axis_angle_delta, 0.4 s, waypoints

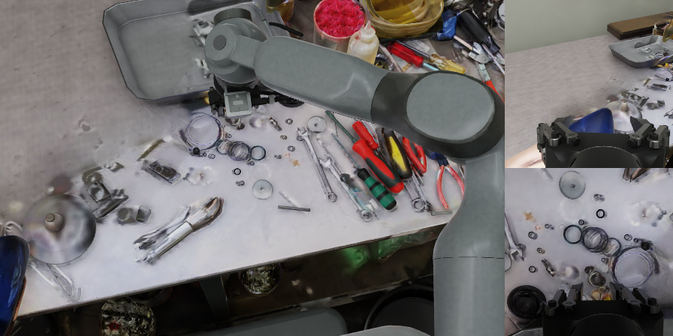R 615 -66 49, 14 0 -99, 6 100 1, 42. L 303 456 253, 77 -30 -56, -38 -93 -2, 89. Camera 91 14 1166, 34 -7 -94, -22 -98 0

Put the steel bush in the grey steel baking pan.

right position: 0.4 -0.1 -3.5; rotation: 0.42 -0.69 -0.59 0.1; gripper: 3.6
